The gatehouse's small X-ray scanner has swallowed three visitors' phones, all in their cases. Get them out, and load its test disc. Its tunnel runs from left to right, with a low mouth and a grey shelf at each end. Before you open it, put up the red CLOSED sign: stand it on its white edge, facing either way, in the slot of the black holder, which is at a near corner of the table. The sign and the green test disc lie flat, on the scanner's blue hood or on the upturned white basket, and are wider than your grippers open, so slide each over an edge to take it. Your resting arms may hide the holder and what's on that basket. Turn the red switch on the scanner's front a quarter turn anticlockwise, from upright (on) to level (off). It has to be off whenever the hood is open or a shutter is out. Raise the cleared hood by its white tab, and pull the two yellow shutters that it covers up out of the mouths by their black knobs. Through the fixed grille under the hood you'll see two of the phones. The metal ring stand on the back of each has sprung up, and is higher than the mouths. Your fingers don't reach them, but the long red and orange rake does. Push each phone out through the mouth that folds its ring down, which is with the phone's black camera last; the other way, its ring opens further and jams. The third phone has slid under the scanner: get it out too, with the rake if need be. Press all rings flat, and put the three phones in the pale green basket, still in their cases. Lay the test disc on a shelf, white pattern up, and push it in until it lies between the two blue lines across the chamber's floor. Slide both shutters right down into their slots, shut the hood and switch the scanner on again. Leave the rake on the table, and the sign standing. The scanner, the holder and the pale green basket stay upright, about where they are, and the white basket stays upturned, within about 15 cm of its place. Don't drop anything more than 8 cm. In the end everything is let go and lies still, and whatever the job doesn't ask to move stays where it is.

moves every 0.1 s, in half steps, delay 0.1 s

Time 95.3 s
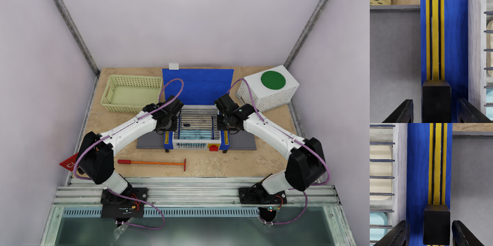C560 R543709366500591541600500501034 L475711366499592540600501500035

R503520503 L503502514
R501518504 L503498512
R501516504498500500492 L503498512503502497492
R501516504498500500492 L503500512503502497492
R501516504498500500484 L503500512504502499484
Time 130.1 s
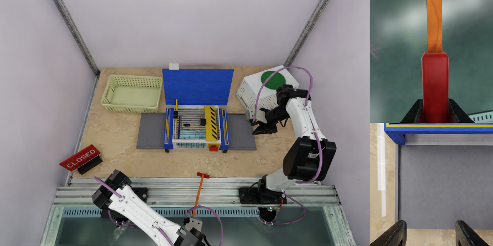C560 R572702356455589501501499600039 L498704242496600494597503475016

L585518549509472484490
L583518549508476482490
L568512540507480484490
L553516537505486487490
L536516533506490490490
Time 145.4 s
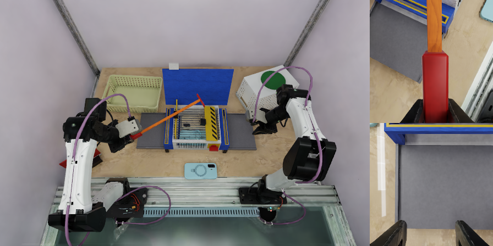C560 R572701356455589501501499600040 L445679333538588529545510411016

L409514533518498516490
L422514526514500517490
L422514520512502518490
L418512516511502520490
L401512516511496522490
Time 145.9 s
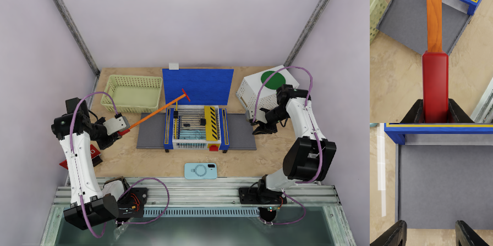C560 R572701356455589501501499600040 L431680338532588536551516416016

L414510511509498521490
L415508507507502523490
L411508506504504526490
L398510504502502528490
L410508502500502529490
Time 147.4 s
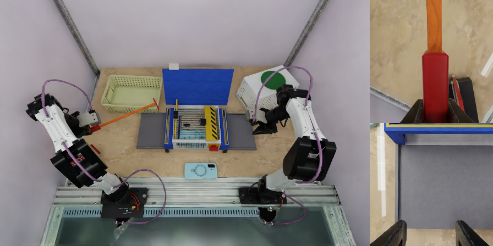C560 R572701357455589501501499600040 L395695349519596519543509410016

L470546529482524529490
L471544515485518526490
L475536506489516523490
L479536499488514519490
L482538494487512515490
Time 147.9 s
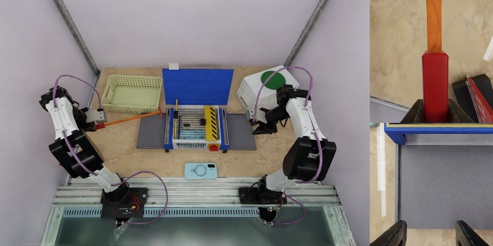C560 R572701357455589501501499600040 L395701356514598511532506405016

L484536491487512515490
L485532489489512515490
L485530489489510515490
L485530489489510515490
L483530489489510513490
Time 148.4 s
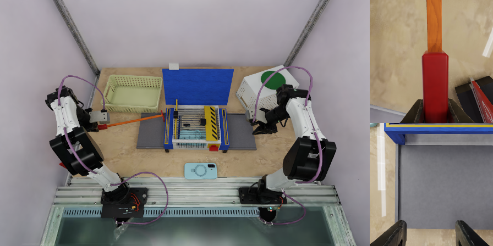C560 R572701357455589501501499600040 L396706358513599507528503404016

L483524487489508513490
L480518484490508512490
L482514484490506512490
L482512482492506512490
L482512482492506512490
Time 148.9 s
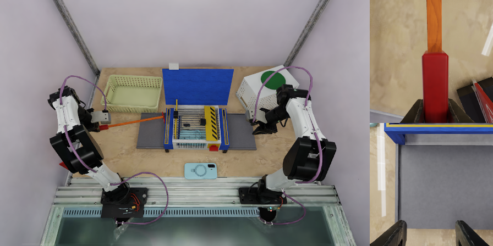C560 R572701357455589501501499600040 L396707358513599506527502404016

L482512482492506512490
L482510484492506512490
L485504489496504509490
L490500494497504507490
L495500495
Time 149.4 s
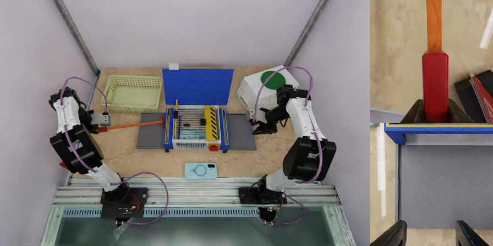C560 R572701357455589501501499600040 L395709356509600502524500403016

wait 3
L500496502
L500496502
L500496502
hold
L500496502
L502496502
L502496502
L525500503502508500490
L548504504504518499490
L570508503504526499490
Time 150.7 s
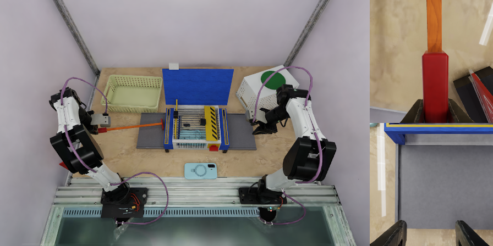C560 R572701357455589501501499600040 L395709356508600501522499402016

L582510502502530498490
L582512508503528497490
L581512513505526495490
L568518511505516493490
L558522510504508491490
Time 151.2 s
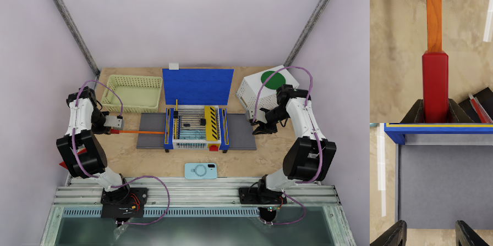C560 R572701357455589501501499600040 L410711357508600501503500400016

L549526507502498489490
L548530506501494487490
L563528506501492485490
L575528506501492485490
L585524505501494485490
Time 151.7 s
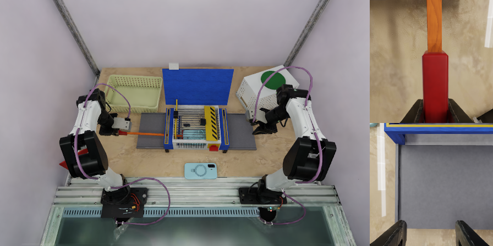C560 R572701357455589501501499600040 L418715357512599501500501400016

L591520504501492487490
L593518504501492487490
L595516503501492487490
L591516504501492487490
L591516504499492488490
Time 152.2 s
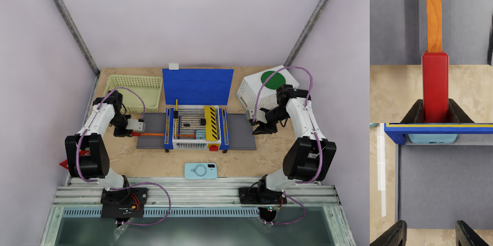C560 R572701357455589501501499600040 L433718357516599501500501400016

L591514502499494488490
L592514500499496488490
L573514498499496488490
L569514499499496488490
L566512500499496488490
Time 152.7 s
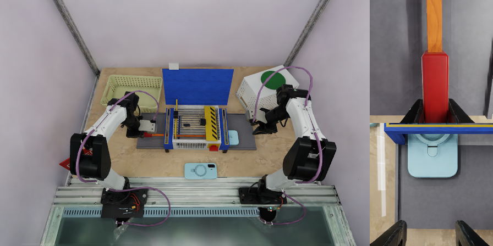C560 R572701357455589501501499600040 L446720357518598501500501400016

L566512502499496488490
L554510502497496488490
L546512502498498490490
L541514501496498491490
L544514502498500490490
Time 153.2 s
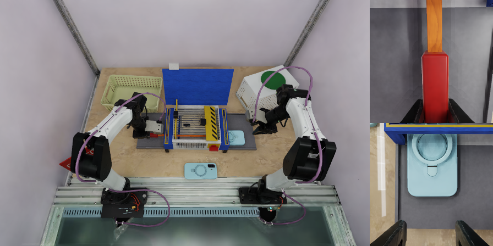C560 R572701357455589501501499600040 L453720356519598502500502400016

L542516503496500491490
L540514503498500492490
L539514501496500493490
L541512501498500492490
L533512503498500492490
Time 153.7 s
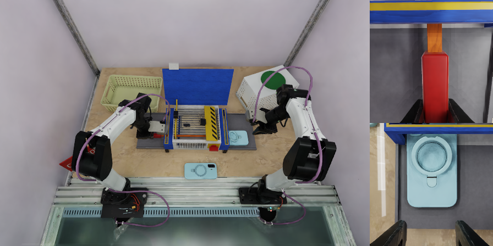C560 R572701357455589501501499600040 L457721356520598501500501400016

L528512504498500492490
L523512503496500493490
L521512503496500493490
L521512503496500493490
L521510503498502492490
L519508504498502492490
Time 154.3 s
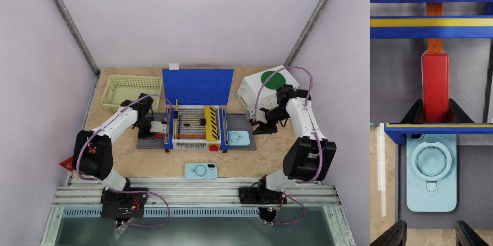C560 R572701357455589501501499600040 L459722356521598500500500400016

L515504505
L509502502
L506500501
hold
hold
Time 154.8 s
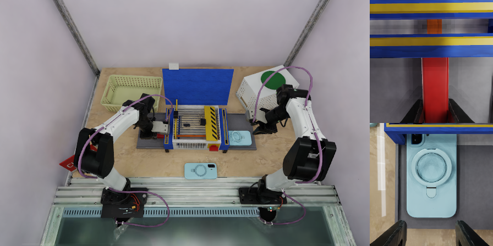C560 R572701357455589501501499600040 L461723357523597500499500400016

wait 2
R474514512503504505500 L480496494500504502490
R450526526507506511500 L459492491498508502490
R428538537509510514500 L441490485497512505490
R438528532509510514500 L443490484497512507490
R436530525509506514500 L424486482498512511490
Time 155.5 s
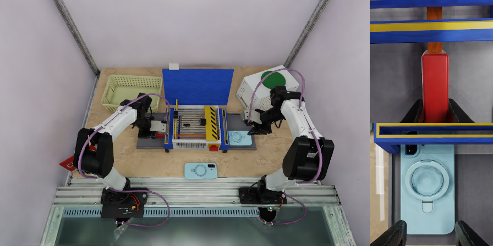C560 R566706358453588502502499600040 L458722357526597500498500400016

R433534513509500514500 L412482481499510513490
R425542503505494513500 L400480482499508515490
R441544501505496511500 L387478482498506517490
R465544508506500509500 L389478480496508519490
R482548510504502507500 L389476482496508519490
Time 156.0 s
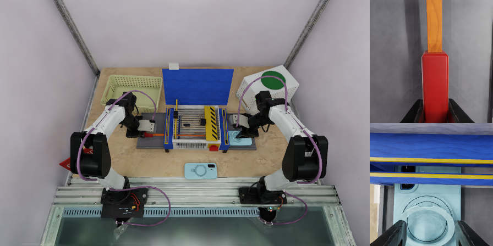C560 R556714358449586501499498600040 L445721357525597500497500400016

R486546503501502506500 L385472483497508521490
R487546499497502505500 L385470481495506524490
R489552488493500504500 L386470476491506525490
R489542488491500504500 L389464482493504524490
R490530490493500504500 L392458485493502524490
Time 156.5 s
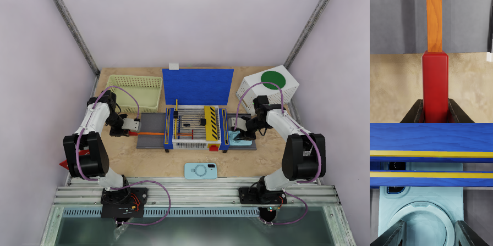C560 R555720358448586504501496600040 L427717358520598502499502400016

R491524486491500504500 L401458487495500524490
R491524486490500502500 L400466482492490520490
R491524486490500502500 L398476474489480515490
R491524486490500502500 L397484470486474511490
R490514484490498502500 L404488472486476511490
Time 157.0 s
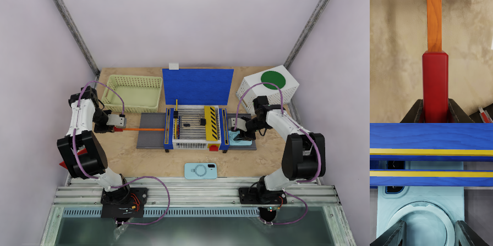C560 R555721359448586504501496600040 L410711359513599507507506400016

R490506482490498502500 L418490473486480511490
R490500482490498502500 L431490475486484509490
R490494482490498502500 L439492473486488509490
R490490484490496502500 L446494471486490509490
R490488484490496502500 L453494472486492509490
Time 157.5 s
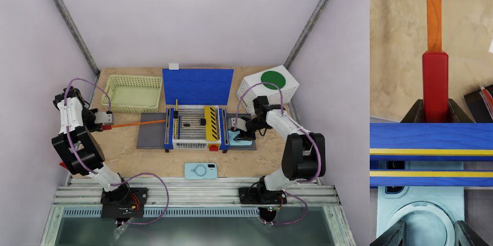C560 R555721359448586504501496600040 L398709360512599508521506402016

R490488482490496502500 L465494471486496509490
R495484485493498504500 L471494472486498509490
R502482489493498504500 L477496470486500509490
R506478490495498503500 L479496470486500509490
R508476492495500503500 L479496470486500509490
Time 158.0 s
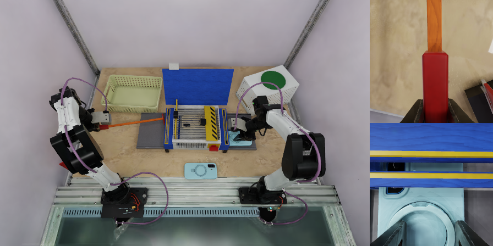C560 R555720358448586503501497600040 L396709360512599509524506403016

R509476494 L479496472486500509490
R507478496 L482496473486500509490
R506480499 L485500481489500507490
R504482499 L491502486493500504490
R503484503 L496502493
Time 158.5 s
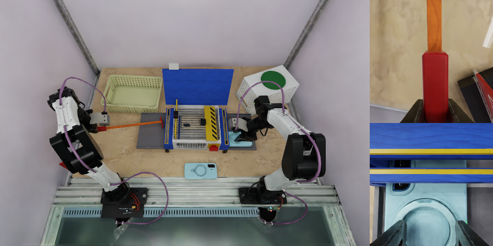C560 R556719356448585500501501600040 L393708357509600504524501403016

R501484506
R502482508
R502484508
R499488506
R498494502
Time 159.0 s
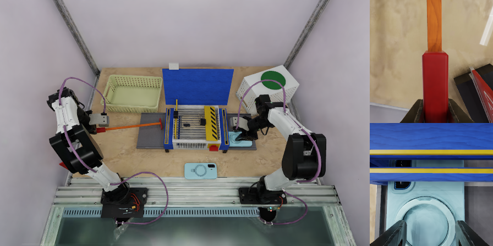C560 R556718357448585500501500600040 L393709356508600502524500403016

hold
hold
hold
hold
R500500502502500500540
R500500502502500500540
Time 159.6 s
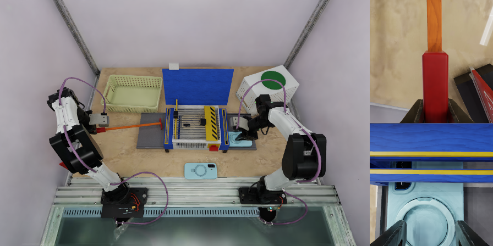C560 R556717357447585500500500600047 L393709356508600502524500403016

R500500502502500500534
R500500502502500500511
R500500502502500500506
hold
hold
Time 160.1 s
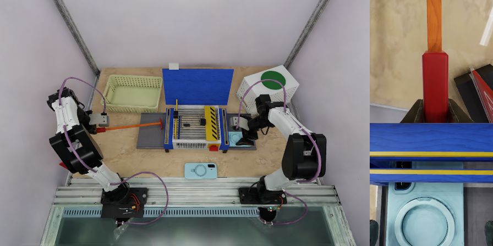C560 R556717357447585500500500600088 L393709356508600502524500403016

hold
R500506500
R502512498504502499500
R502518491
R503526485
R502532483
R501534487
R502534491
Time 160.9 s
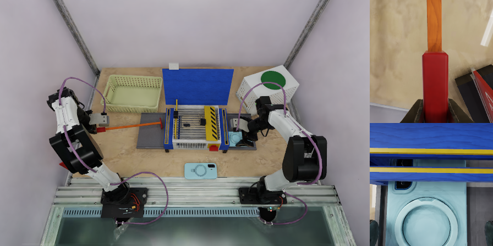C560 R556719356447585502500497600088 L393709356508600503524501403016

R502528491
R500530492494502499500
R500532490492502500500
R500538490490502500500
R499536488489502498500
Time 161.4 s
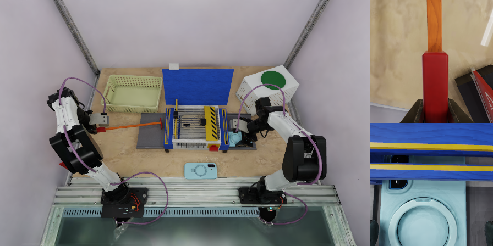C560 R556720357447585504500495600088 L393709356508600503524501403016

R501536485489502498500
R501536485489502498500
R501536487489502498500
R499536486489502498500
R501536485489502498500
R501534487489500498500
R501534487489500496500
R501534487489500496500
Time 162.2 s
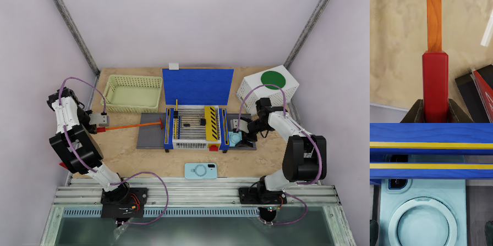C560 R556721357446584504502496600088 L393709356508600503524501403016

R501534487491500496500
R501534487491500496500
R501534487491500496500
R501534487491500496500
R501534487491500496500
R507500478487498497500
R513466468485494495500
R536442469485494495500
R556420475489494496500
R575414487495500497500
R579416488495502497500
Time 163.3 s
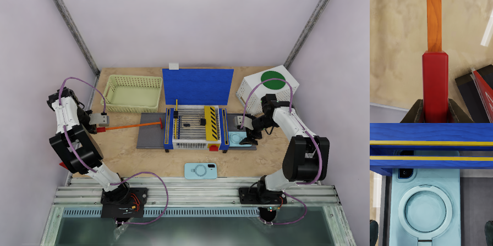C560 R561713357446584503501497600088 L393709356508600503524501403016

R551442482493498497500
R525468476491494498500
R504494470487492497500
R500500473487494497500
R502500481489496496500
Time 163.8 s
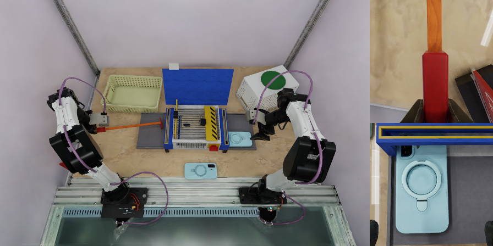C560 R569704357446584506503496600088 L393709356508600503524501403016

R503500485491496496500
R504500489493498497500
R503500493
hold
hold
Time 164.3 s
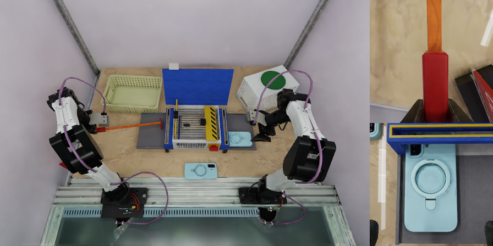C560 R570704355447585501502500600088 L393709356508600503524501403016

hold
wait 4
R480520513503504487500
R460540523507510476500
R453548529508512472500
R448556514506510474500
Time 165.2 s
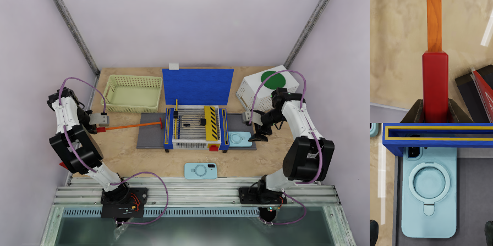C560 R565707356452588500499500600088 L393709356508600503524501403016

R457552508506508480500
R457550499505504485500
R474548502504506491500
R491546506505508495500
R500544510505508497500
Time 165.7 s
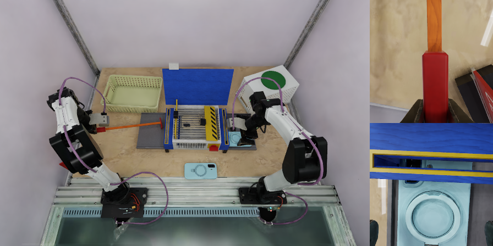C560 R556715355462592499497500600088 L393709356508600503524501403016

R502536508506506499500
R499532506504506499500
R500532502
R500534500498506498500
R500536498
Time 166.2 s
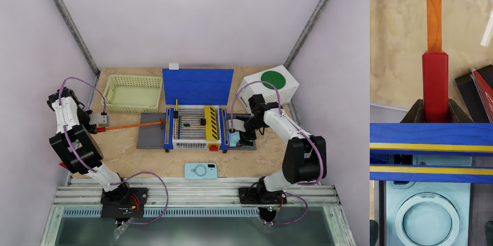C560 R557719356462593501499498600088 L393709356508600503524501403016

R500536498
R499536494
R499528496
R499522496
R500518498
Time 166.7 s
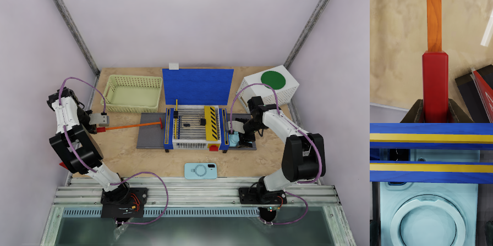C560 R557723356463593501499499600088 L393709356508600503524501403016

R499516496
R499516494
R499516494
R499514494
R500508498
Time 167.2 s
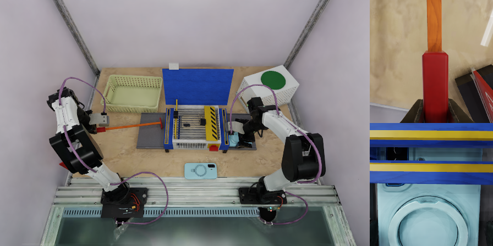C560 R557724356463593501500499600088 L393709356508600503524501403016

R500508498
R500508498
R500506498
R500506498
R500506498
R500506498
R500506498
R500506498
R500506498
R500506498500498500492
R500506498500498500492
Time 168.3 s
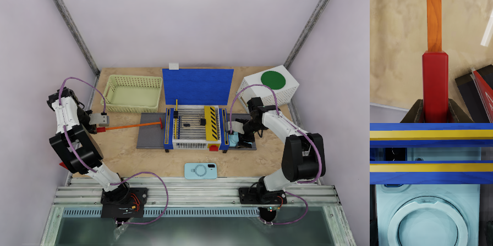C560 R557724356463593501502500600087 L393709356508600503524501403016

R500506498500498500484
R500506500500498498484
R502506500500498498484
R502506500500498498484
R502506500500498498492
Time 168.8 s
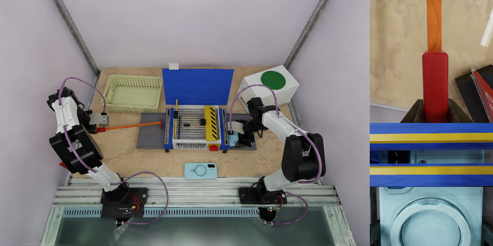C560 R556724355462593501502500600075 L393709356508600503524501403016

R502506500500498498492
R525502492500492498492
R550500487497488497490
R570492476491490498490
R587484466485494497490
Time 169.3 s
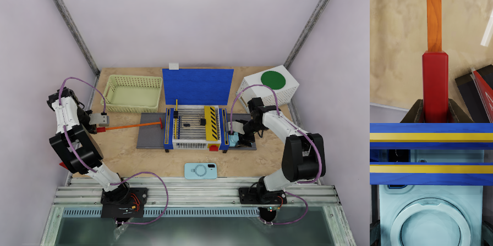C560 R558724355461592501500500600075 L393709356508600503524501403016

R578450466485496495490
R562416466485494495490
R539388446488494494490
R520374424491494498490
R501392397493498497490
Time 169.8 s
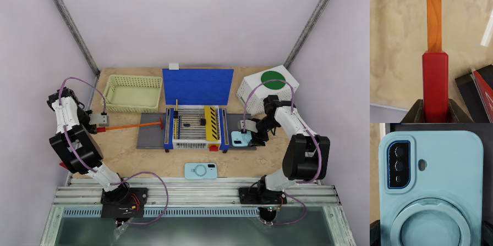C560 R570717352464593496501505600075 L393709356508600503524501403016

R493410385492502500490
R488432394492506500490
R469458398489510498490
R451472400487512499490
R444476414490514500490
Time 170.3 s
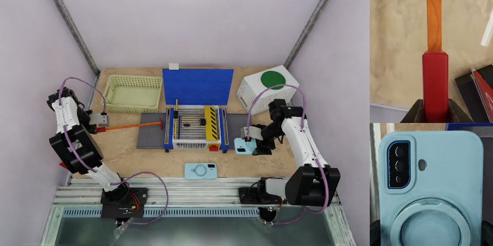C560 R568706336467594496500504600075 L393709356508600503524501403016

R438476432494514501490
R430480446497512503490
R420484454497508505490
R436484471499512506490
R433486486502514508490
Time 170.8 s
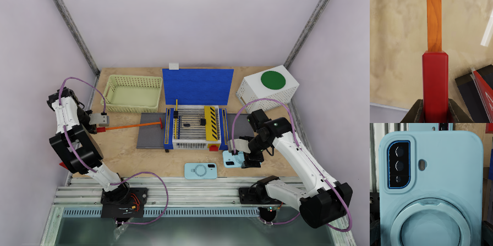C560 R554705323469595492497507600075 L393709356508600503524501403016

R426488492502512510490
R410488492504506509490
R423488497502508510490
R421492503502512510490
R418494508502514510490
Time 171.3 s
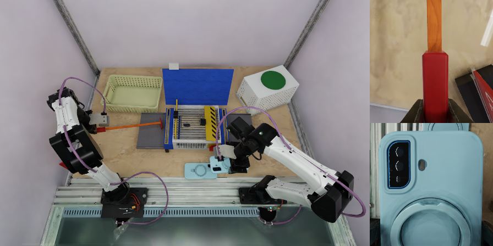C560 R540706318469594491495508600075 L393709356508600503524501403016

R404498503502510510490
R417494506502510510490
R412492512504510509490
R407490515507512511490
R394490514507510513490
